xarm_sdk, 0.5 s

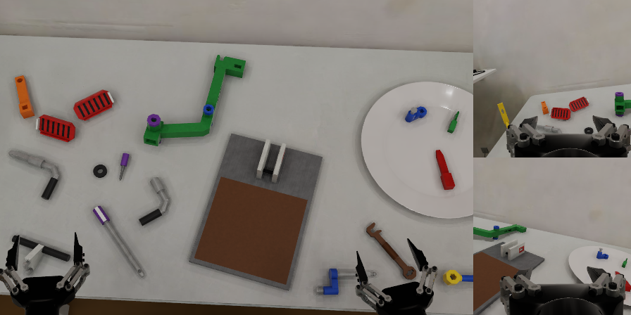R 399 -231 139, 93 23 -30, 29 -95 14, 89. L 358 331 189, 94 23 -25, 19 -97 -18, 89. Camera 113 -1 1092, 42 3 -91, 8 -100 0
right.set_servo_cartesian([399.2, -231.4, 139.2, 154.4, -70.7, 41.1])
right.set_gripper_position(850)
left.set_servo_cartesian([357.8, 331.0, 188.6, -145.2, -72.1, -22.4])
left.set_gripper_position(850)

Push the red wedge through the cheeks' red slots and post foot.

right.set_servo_cartesian([396.5, -254.4, 137.6, 152.0, -69.7, 41.2])
